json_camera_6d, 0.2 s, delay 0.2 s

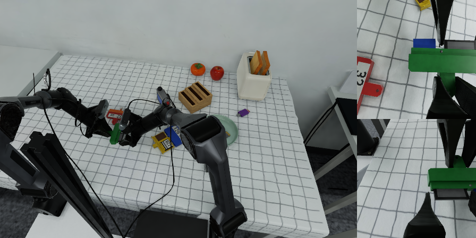R -223 74 823, -77 42 47, 2 -72 69, 54. L -293 55 839, 55 60 58, -2 71 -71, 20. Camera 766, 1 -62 -78
{"right": {"position": [-0.223, 0.074, 0.823], "rotation": [-0.633, -0.546, -0.549, 0.024, -0.722, 0.691], "gripper": 0.054}, "left": {"position": [-0.293, 0.055, 0.839], "rotation": [0.832, -0.381, -0.403, -0.019, 0.707, -0.707], "gripper": 0.020}}

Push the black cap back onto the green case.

{"right": {"position": [-0.210, 0.071, 0.821], "rotation": [-0.633, -0.543, -0.553, 0.024, -0.727, 0.686], "gripper": 0.055}, "left": {"position": [-0.296, 0.055, 0.841], "rotation": [0.842, -0.361, -0.401, -0.025, 0.716, -0.698], "gripper": 0.000}}
